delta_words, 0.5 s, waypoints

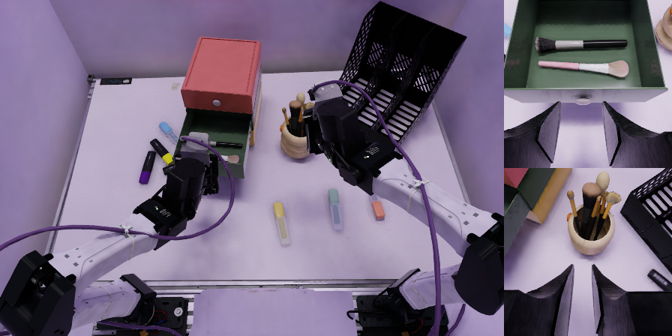R 123 721 551, -22 44 87, 97 -2 26, 19. L -138 794 496, 13 36 92, 99 0 -14, 44. Camera 942, -2 85 53, 100 3 0

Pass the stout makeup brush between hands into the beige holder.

R right 0 tipaway 0 open 1 L left 2 down 2 near 16 tipnear 2 ccw 1 tipleft 1 open 1
